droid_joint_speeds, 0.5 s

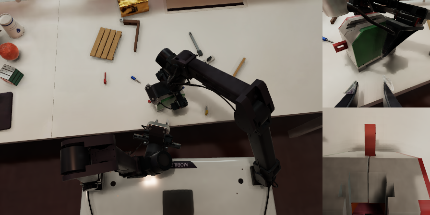R joints 43 125 102 -61 -13 -70, 305 25 44, -11 23 -97, 92 39 -1, 86. L joints -81 99 17 47 -62 -31, 192 52 48, 92 -24 -31, -25 -97 0, 34. Camera -36 55 902, 33 0 -95, -3 -100 -1

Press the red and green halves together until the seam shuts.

[-0.05, -0.05, 0.25, -0.34, -0.01, -0.05, 0.00, 0.00, 0.00, 0.00, 0.00, 0.00, 0.00, 0.60]
